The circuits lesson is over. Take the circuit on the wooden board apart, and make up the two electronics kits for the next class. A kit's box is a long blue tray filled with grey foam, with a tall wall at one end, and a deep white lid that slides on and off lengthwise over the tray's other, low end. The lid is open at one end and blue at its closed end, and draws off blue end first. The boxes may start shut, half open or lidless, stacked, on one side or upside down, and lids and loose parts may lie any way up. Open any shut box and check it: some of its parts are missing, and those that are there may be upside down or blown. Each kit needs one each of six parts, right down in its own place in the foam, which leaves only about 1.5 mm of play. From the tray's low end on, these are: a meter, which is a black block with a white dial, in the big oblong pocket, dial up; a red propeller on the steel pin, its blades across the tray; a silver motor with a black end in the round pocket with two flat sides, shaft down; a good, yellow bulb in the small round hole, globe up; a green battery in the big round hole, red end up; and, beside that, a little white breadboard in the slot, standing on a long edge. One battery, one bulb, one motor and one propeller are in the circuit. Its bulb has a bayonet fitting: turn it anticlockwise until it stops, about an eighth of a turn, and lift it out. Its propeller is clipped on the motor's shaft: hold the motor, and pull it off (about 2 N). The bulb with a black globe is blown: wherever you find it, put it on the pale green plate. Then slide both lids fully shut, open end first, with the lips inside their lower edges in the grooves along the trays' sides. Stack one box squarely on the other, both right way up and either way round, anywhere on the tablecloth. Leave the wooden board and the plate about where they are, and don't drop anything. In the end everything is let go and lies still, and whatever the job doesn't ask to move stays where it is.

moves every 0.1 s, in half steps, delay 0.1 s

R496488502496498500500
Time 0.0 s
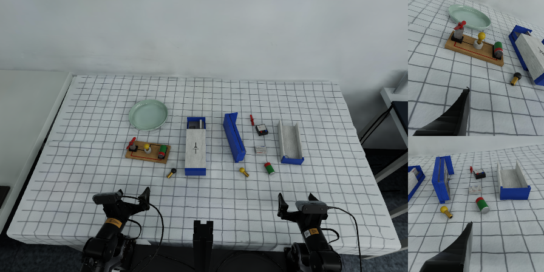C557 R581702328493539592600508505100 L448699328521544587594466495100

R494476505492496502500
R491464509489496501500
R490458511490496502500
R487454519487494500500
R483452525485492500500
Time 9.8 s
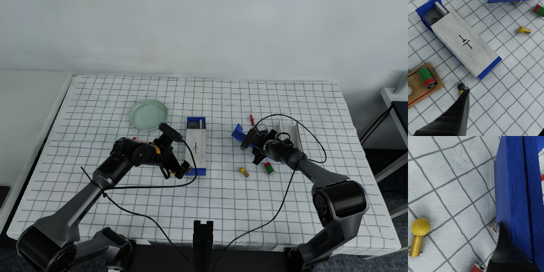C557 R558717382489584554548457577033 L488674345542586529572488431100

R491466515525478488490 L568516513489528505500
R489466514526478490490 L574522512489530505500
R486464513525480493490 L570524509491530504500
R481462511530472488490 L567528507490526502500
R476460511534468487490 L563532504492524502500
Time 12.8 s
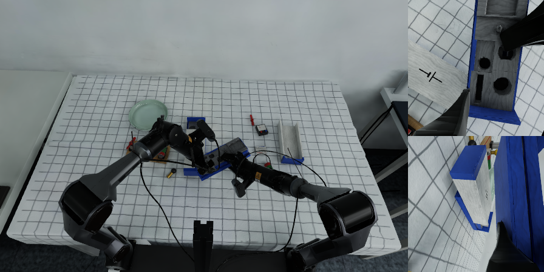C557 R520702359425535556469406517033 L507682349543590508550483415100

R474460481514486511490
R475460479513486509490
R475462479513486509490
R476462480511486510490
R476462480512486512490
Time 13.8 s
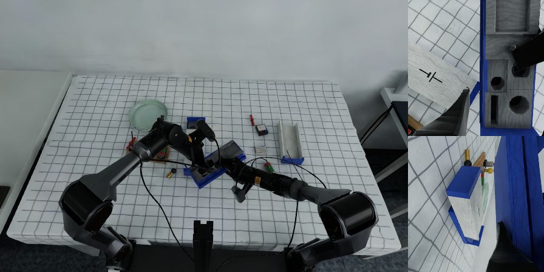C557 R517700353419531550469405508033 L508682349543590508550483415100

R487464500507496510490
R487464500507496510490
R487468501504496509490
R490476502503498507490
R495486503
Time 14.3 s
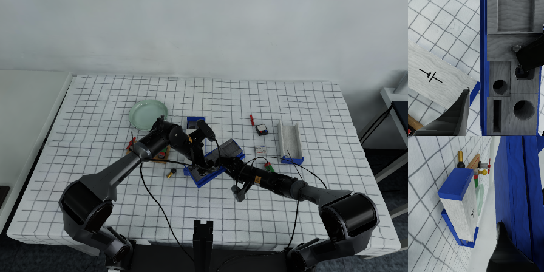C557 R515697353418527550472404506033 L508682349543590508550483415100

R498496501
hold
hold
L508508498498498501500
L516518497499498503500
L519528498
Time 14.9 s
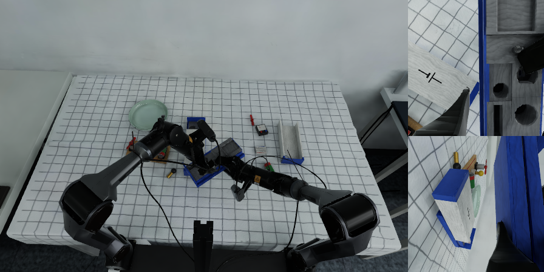C557 R515696353417526549473404505033 L508682349544590508550483415100

L516532501
L508530503
L503530501
L502528499
L502528499
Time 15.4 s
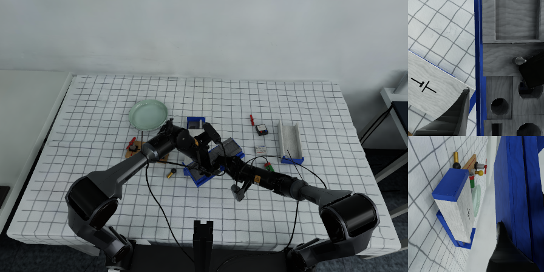C557 R515696353417526550473404505033 L512686349544589509550484415100

L499524498
L499524498
L499524498
L501526497
L498522496
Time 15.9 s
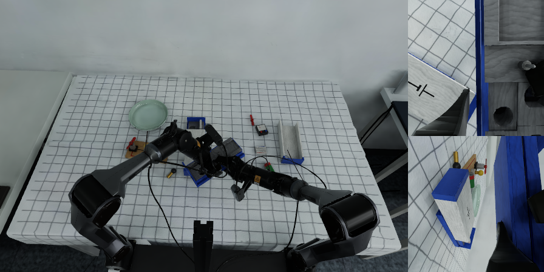C557 R515696353417526550473404505033 L514690350544590509550484415100

L496516495
L493512494497498503460
L493510494497498503460
L493510494497498503460
L495510494496498502460
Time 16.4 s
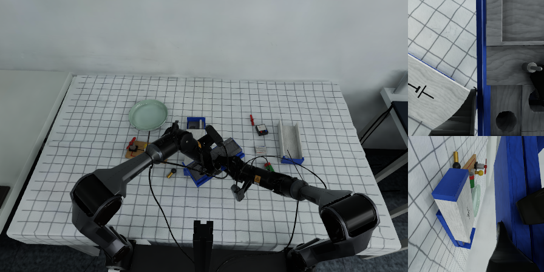C557 R515696353417526550473404505033 L514691350543590509550484415085

L495510494496498502460
L495508494
L496506495
L496506495
L496506495
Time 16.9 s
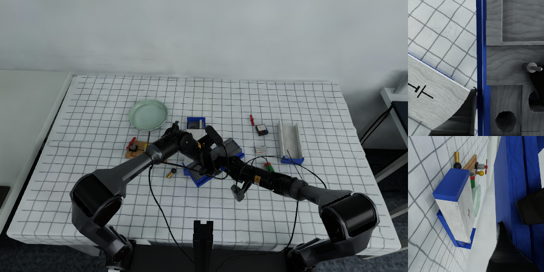C557 R515696353417526549473404505033 L514691350543590509551484415085

L496506495
L497504497
L497504497
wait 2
R500496500500500500514
R500496500500500500514
R500496500501500502511
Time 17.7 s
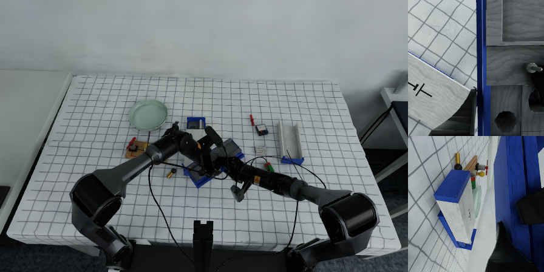C557 R514696353417526549473404505039 L514692349543590509552483416085

L502494504504504500490
L503494505504506500490
L502494504504504500490
R515498493 L502494504504504500490
R528494485 L502494504
R544492475 L502494504
R550494466 L501496502
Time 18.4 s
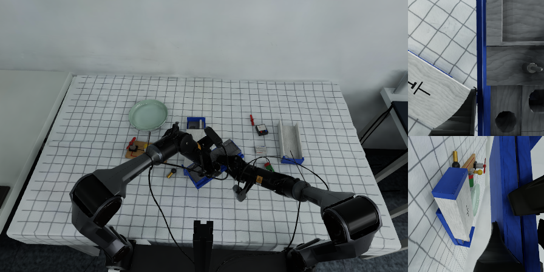C557 R518694352417525551474404504046 L514692349543590508551483416085

R558492462497500499500
R561492461
R564496477497508497500 L499500503
R565498492495516498500 L497500503
R573514506491528495500 L502496504
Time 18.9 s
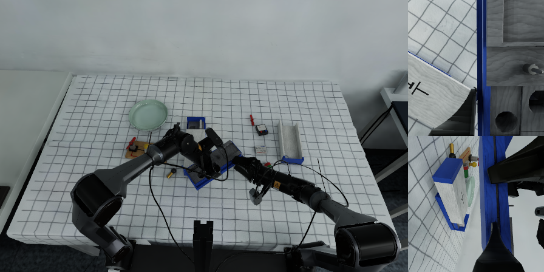C557 R530687349419520555476403501046 L513693348540591507550484415085

R584536514485536491500 L510484507503498492490
R569544510485530491500 L512482508503498492490
R572548513484534490500 L510482507504498494490
R579550519484540490500 L510484507504498494490
R566550514482534491500 L510486507504498494490
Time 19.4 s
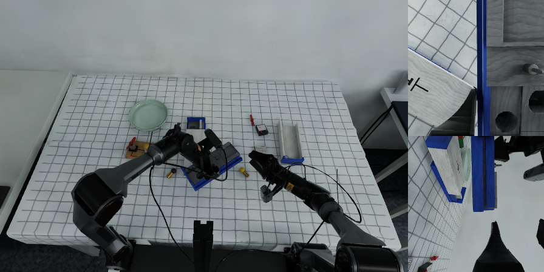C557 R544684353431518571477403503046 L513694348540592506551483415085

R571550516481536493500 L521498497504504498490
R583550517481542493500 L534512487502508504490
R567550511482534495500 L527516487501508506490
R565552507480534496525 L537534476501512511490
R567552507482534495525 L546546470502516514490
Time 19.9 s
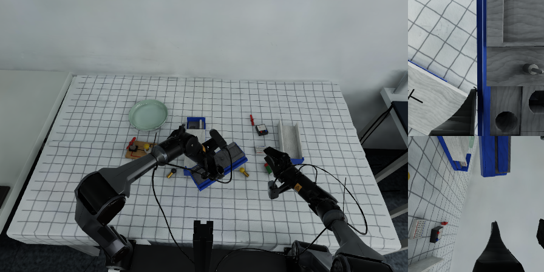C557 R557684357449519584478403509052 L517694347541591506548484414085

R570552508482536495513 L551548468503518516490
R571552505480536496500 L553550462503518516490
R571554500479536497500 L554552460505518515490
R572554500479536497500 L555556457506518517490
R551554496479526497500 L537542470504512514490
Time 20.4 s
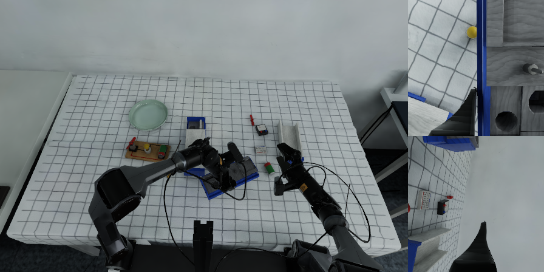C557 R570685360468520593481403514070 L528703339533594503538490408085

R555556495479526497500 L532544470505512511490
R564558490478532499500 L535550466507514510490
R568558491478534499500 L539554465508514512490
R579560485474540501500 L536558464505514511490
R588564481473544504500 L529558467505512511490
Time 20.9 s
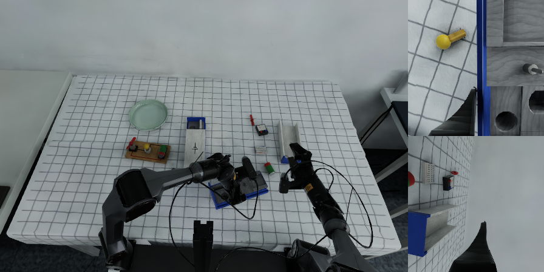C557 R581686361486522597485403520070 L537712331527596503529495405085

R594570474470548507500 L521554475506510508490
R594572470468550508500 L516548482505508506490
R589574463467548511500 L507532490504506505490
R586578458466548513500 L498520496
R577580451466546518500 L495514498
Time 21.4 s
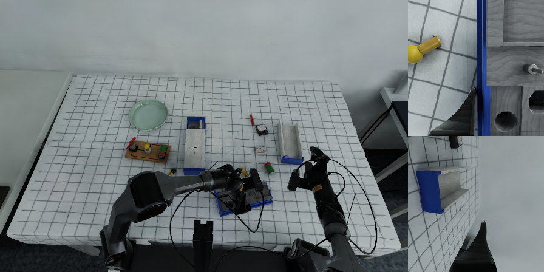C557 R600690358515529594498405530070 L541720327525597503524497403085

R568584447464544521500 L495512498
R557586443463540526500 L492514497
R550586442462538528500 L492514497
R537584441464536532500 L494512496
R528580441466536536500 L494510496
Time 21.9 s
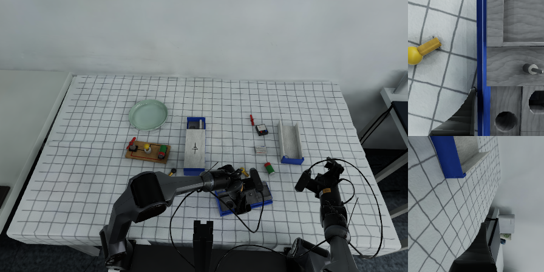C557 R613698350535545582521411539070 L541721327525597504524498403085

R514576445467532539500 L495506498
R503574446468530541500 L497504499
R490572450470526545500
R480568452469522547500
R463562458472516550500
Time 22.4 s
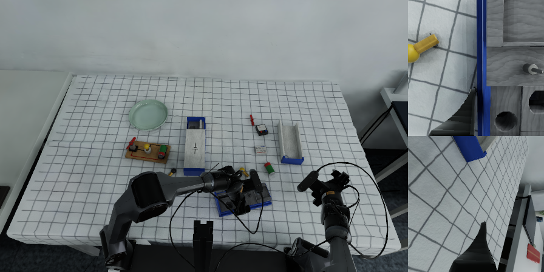C557 R615707342538565566555427540070 L541722327524597504523498403085

R450556464473508552500
R436548472476502553500
R426542477479500556500
R415532484483496554500
R410522486486492555500
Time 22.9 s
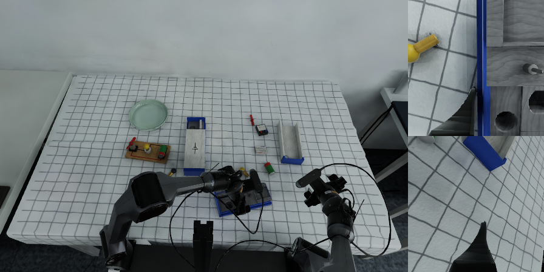C557 R607710340521576561576448539070 L541722327524597504523498403085

R404510492488488556500
R398502494490484555500
R399492496492482554500
R400484498496480553500
R421492492493482538500
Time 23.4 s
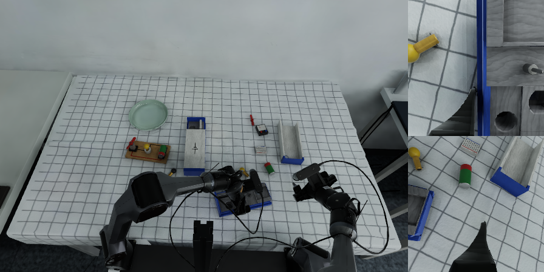C557 R589704343490576564588477541070 L541722327524597504523498403085

R428490491495480533500
R431488490495480531500
R431486490496480530500
R440494486495482527500
R449498484495482522500
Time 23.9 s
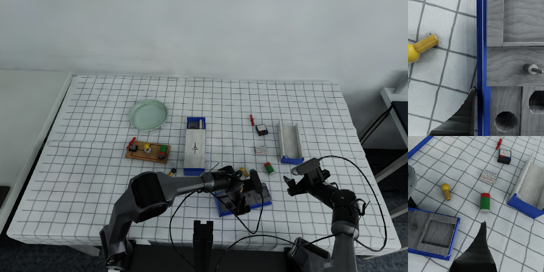C557 R581697345475570567589489545070 L541722327524597504523498403085

R453500484494482520500
R456500485493484519500
R459502484492484517500
R461504483491486515500
R461506483491486515500
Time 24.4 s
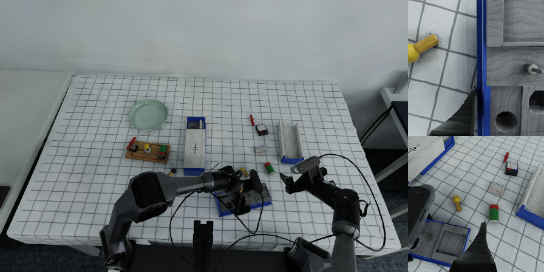C557 R576693346468566568588494547070 L541722327524597504523498403085

R461506483494486516500
R461506483492486517500
R465510481491486513500
R471516480489486509500
R474518481488486508500
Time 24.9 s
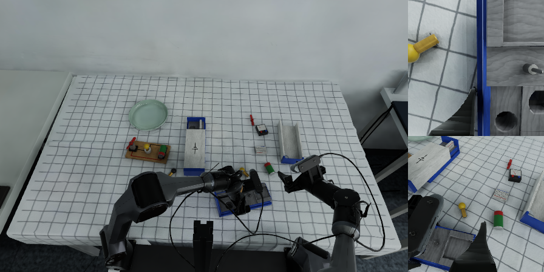C557 R574691346464562569588497548070 L541722327524597504523498403085

R474518481488486508500
R476520480488488508500
R476522480488488508500
R479520483490490507500
R484516485493492503500
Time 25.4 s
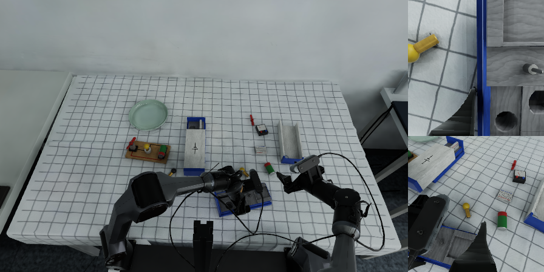C557 R572690345461562568586499551070 L541722327524597504523498403085

R491512489495496503500
R497510493
R499506498
hold
hold
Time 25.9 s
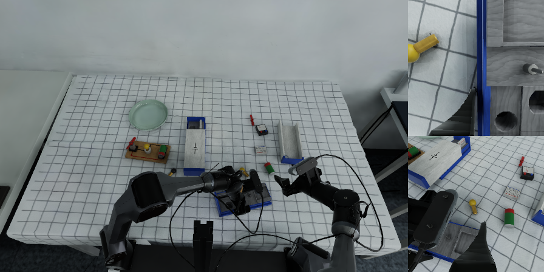C557 R570692343458563565585501553070 L541722327524597504523498403085

hold
L500506500
L500512500499500503490
L500510500
L500512500
L503510501501500502490
L503510501
L503512501502500504490
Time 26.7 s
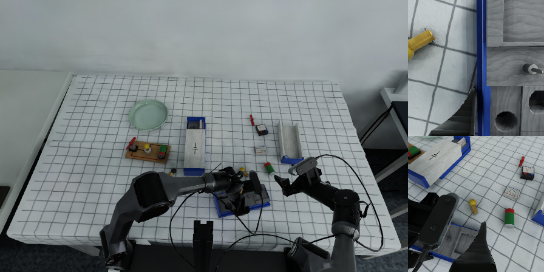C557 R570692343458564565585501553070 L540724326521598504523498403085

L503510501
L503510501
L504510500
L504508500
L503508501
L503510501
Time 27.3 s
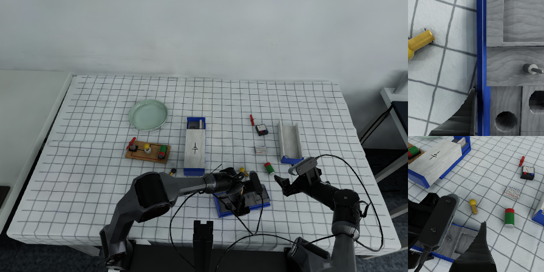C557 R570692343458564565585502553070 L540724326521598504523499403085

L503508501
L503508501
L500508500
L500508500
L500506500
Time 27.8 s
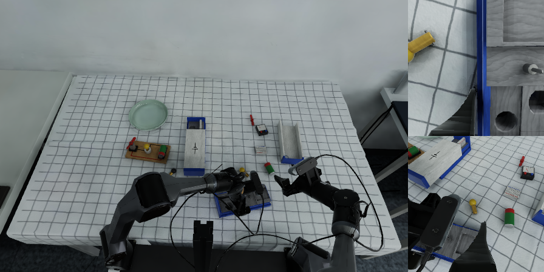C557 R570692343458564565585502553070 L541724327521598504523499403085

L500506500500500500515
L500506500500500500515
L498506501500500500512
L495498498
L494496496
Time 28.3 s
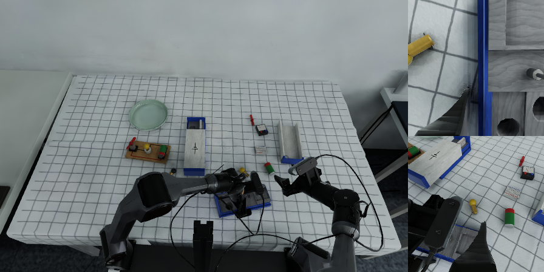C557 R570692343458564565585502553070 L542726327521598505523500403098

L492496497
L489482496
L484466494
L481444493
L480430494
L481424507497494497500
L487420519495488494500
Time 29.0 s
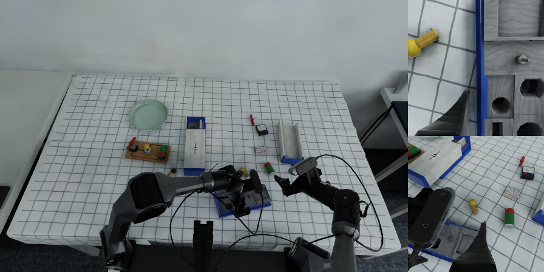C557 R570692343458564565585502553070 L539717326520598504523499403098

L497416537494480487500
L501414550492474482500
L505422548492474482500
L504424551491474480500
L505422553490472478500
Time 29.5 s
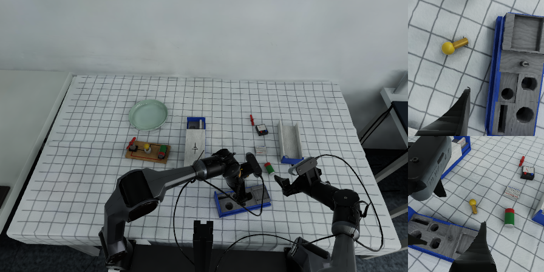C557 R570692343458564565585502553070 L539705334527596504535494407098

L503426549490474478500
L501426555490472478460
L498426558491472476460
L497432552492474477460
L493434556490474478460
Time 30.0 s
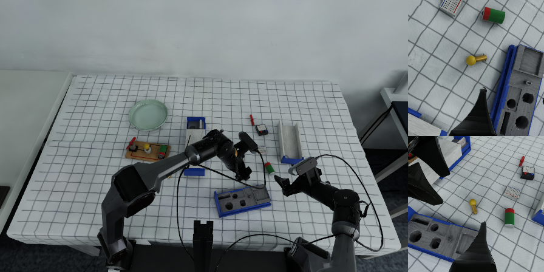C557 R570692343458564565585502553070 L540693346539592505551483415059

L491432561489474476460
L490440555490476478464
R493492508487498501500 L486448561488474479480
R486484517478494504500 L483454567487472477500
R485482520476496505500 L485462558487476482500
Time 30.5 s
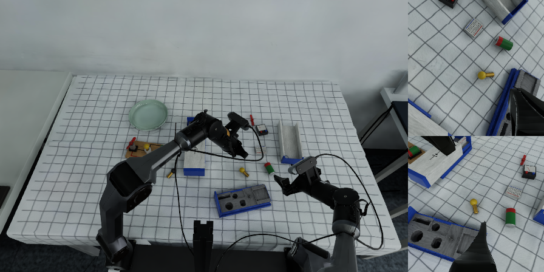C557 R569691344456566561584506554070 L537681361552585509563469429000

R482476528472498502500 L480472562485476483500
R476472538469498499500 L476478568483474482500
R480474533472500497500 L479482556485478483500
R473478541471504494530 L474488563483476482500
R465484547467506491530 L470494569483474482500
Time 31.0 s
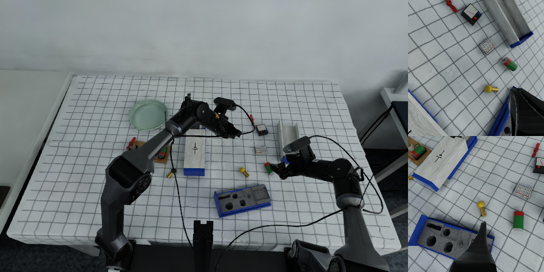C557 R565688352455577545583517553084 L532677375559580512570456444000

R467482544472508493516 L475496560484478483500
R463488548478512490500 L470502558483478486500
R455492550479514488500 L467506557482478484500
R449494557481518487500 L467510557482478484500
R446498556484520485500 L461516560482478484500
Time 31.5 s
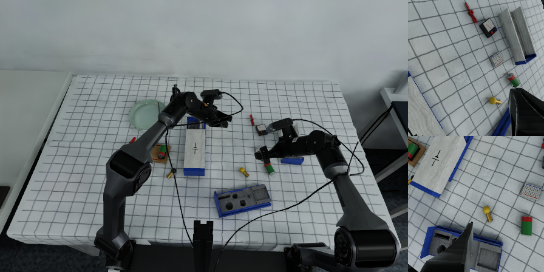C557 R557687361462586533587521545099 L525679387564576513574445460000

R443502553487520486500 L461522558480478485500
R440506552491520484500 L461524558480478485500
R436510547494520487500 L457530555480478485500
R434512544499522487500 L456534553480478485500
R433512542500522487500 L455534551480478485500
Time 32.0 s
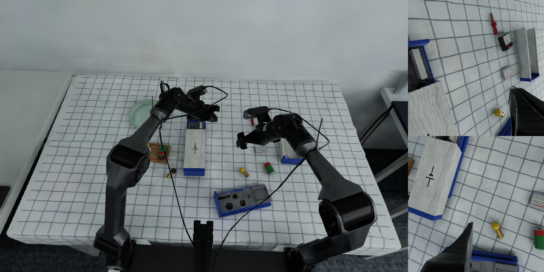C557 R543691372474592529594517531099 L516686400567573514574435481000

R432514538503520488500 L456536549480480485500
R429516533504518489500 L457536544482480484500
R430518530507518490500 L458536542483480486500
R428520526507518492500 L461532535485484487500
R429522522509518491500 L467530528488486488500
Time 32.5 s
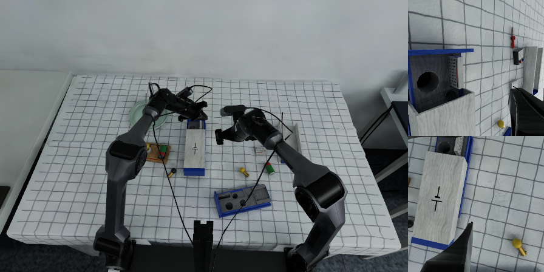C557 R528698379485594531598509520099 L506696409571569514570428501000

R428522520510518493500 L471526527489488490500
R428524516513516494500 L473522523491488489500
R427524514514514496500 L472522522491488491500
R429524513515514495500 L474518521493488490500
R431522512516512497500 L476516520496490491500
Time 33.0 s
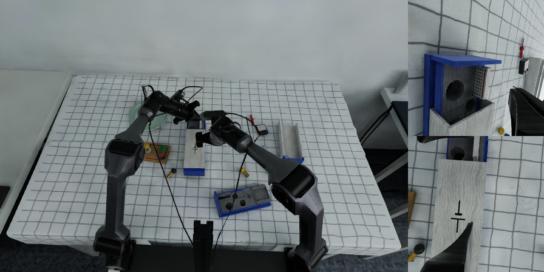C557 R511708382494593536600503509099 L500703414573566515565425514000

R441518510515510500500 L480514518497492493500
R451512509513508500500 L483510515499494494500
R460504509513506500500 L486508513500496496500
R467496511512504503500 L490504511
R473492508512504503500 L493502508
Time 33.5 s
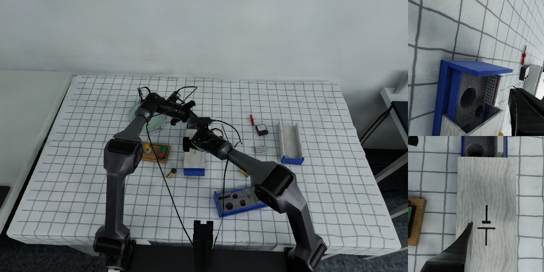C557 R503714382498591540600500504099 L497706416574565517563424518000

R476490509511502504500 L494498507
R474488510511502504500 L494494507
R476488509511502504500 L494494507
R476488509511502504500 L496494506
R478490510511500504500 L498494505
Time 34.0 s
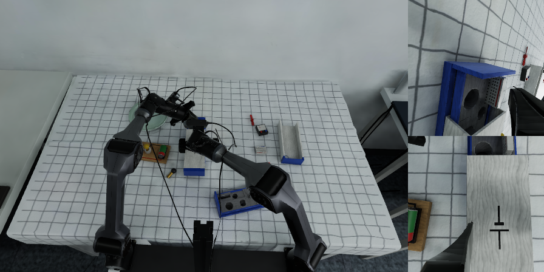C557 R499717382499590543600501501099 L496707417574565517562424518000

R478488510510500502500 L499496503
R483484510510500502500
R488480508510500502500
R493480508508500503500
R494480507507500501500
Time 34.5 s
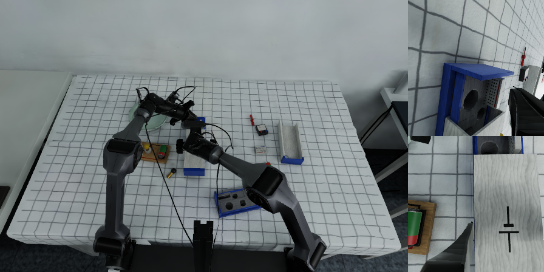C557 R497718383499590544600501501099 L496706417575564518562423518000

R494480507507498501500
R494480507507498501500
R494482505505500502500
R495484504
R496488502
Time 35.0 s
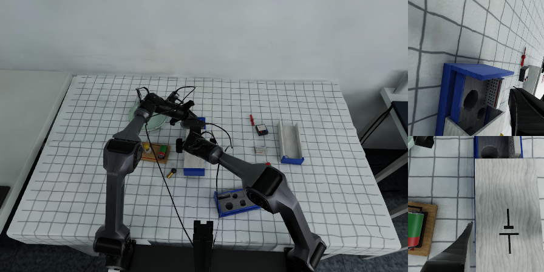C557 R496717383498589546600501501099 L496706417575564518562423518000

R500494500
R500494500
R500496500
R500496500
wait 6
R497510503503500501500
R494520507503502503500
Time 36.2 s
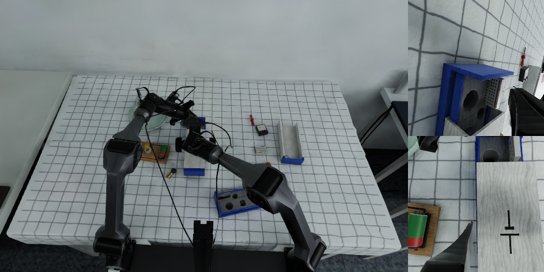C557 R496716384498588547600502501099 L496706417575564518562423518000

R493530514
R496540515
R501542513
R503542512
R503536512
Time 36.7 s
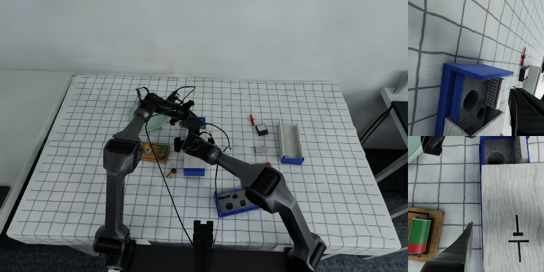C557 R494718385496587549600504501099 L496706417575564518562423518000

R505536515
R506532513
R506530513
R505528515
R505528515
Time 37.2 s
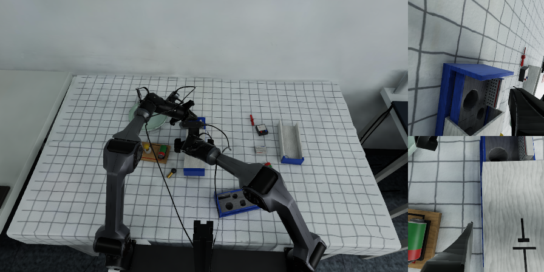C557 R494721387496587549600504501099 L496706417575564518562423518000

R506524513
R504520509
R503518507499500498491
R503516507499500498491
R505516506499500498482
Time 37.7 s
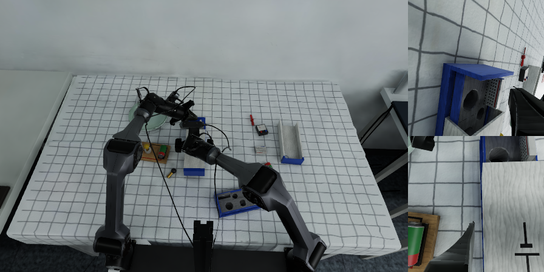C557 R494723387496587549600504501094 L496706417575564518562423518000

R505516506499500498482
R504514505499500498482
R501514502499500498482
R501514502499500498491
R501512502499500498491
